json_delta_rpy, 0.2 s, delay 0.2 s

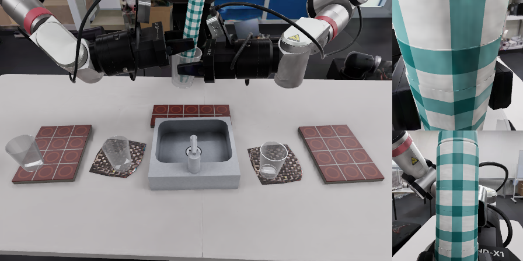R 261 3 343, -16 98 14, 99 17 -2, 32. L 261 -4 292, -10 -99 -9, -99 10 -3, 66. Camera 811 32 600, -72 -1 -69, -2 100 0

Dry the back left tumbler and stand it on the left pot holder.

{"right": {"position": {"x": -0.4, "y": -0.6, "z": -0.1}, "rotation": {"roll": 0.1, "pitch": -1.6, "yaw": -8.5}, "grip": 0.00}, "left": {"position": {"x": -0.1, "y": 0.4, "z": -0.4}, "rotation": {"roll": -0.3, "pitch": 1.2, "yaw": 7.2}, "grip": 0.28}}
